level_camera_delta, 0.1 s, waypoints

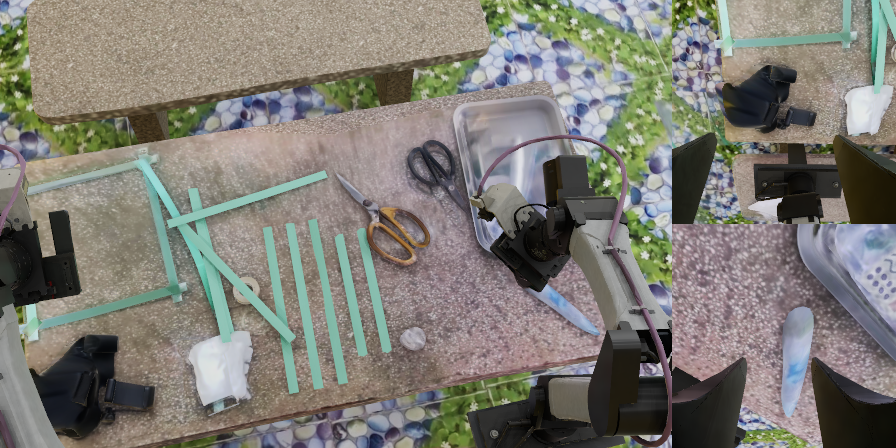R 308 1131 409, -24 96 16, 62 2 78, 48. L -377 899 306, -11 88 46, 98 2 19, 87. Camera 1212, 0 92 40, 100 0 0

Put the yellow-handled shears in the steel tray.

R434488539502508499506 L500500500
